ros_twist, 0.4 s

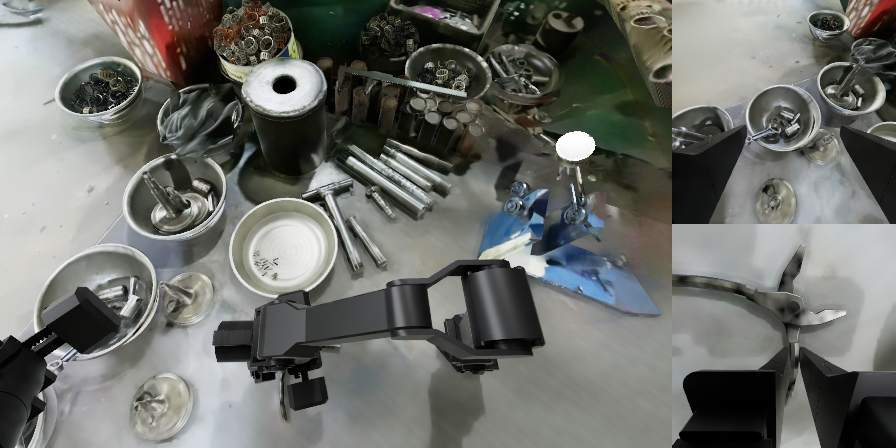R 176 3 14, -1 -4 -100, 91 -42 1, 8. L 349 240 286, 74 3 -67, 4 -100 0, 86. Camera 90 -4 690, 35 -27 -90, -61 -79 0

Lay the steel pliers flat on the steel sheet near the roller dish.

right_twist: {linear: {x: -0.001, y: 0.003, z: 0.000}, angular: {x: -0.08, y: -0.02, z: -0.01}}
right_gripper: {position: 0.021}
left_twist: {linear: {x: 0.000, y: 0.000, z: 0.000}, angular: {x: 0.00, y: 0.00, z: 0.00}}
left_gripper: {position: 0.086}
